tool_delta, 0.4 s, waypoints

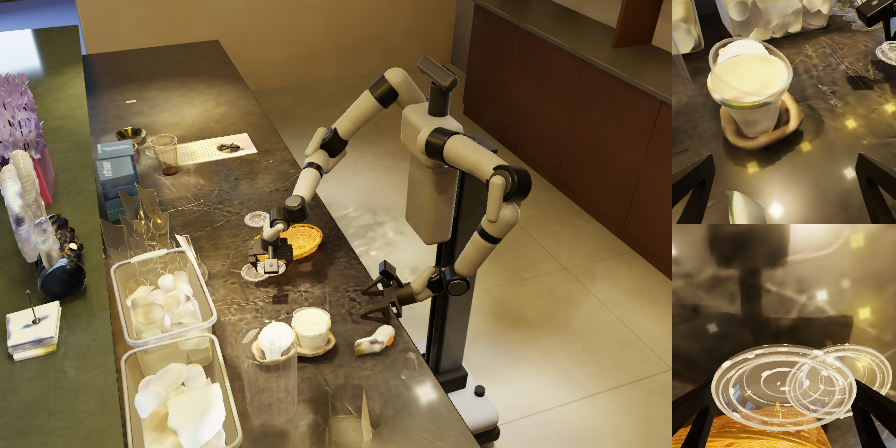R -195 1207 1533, -3 99 12, -99 -2 -10, 83. L 77 1124 1273, -93 36 6, 7 -1 100, 89. Camera 1261, 0 56 83, 100 0 0

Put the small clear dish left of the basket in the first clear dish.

R493533502503509522497 L485482534
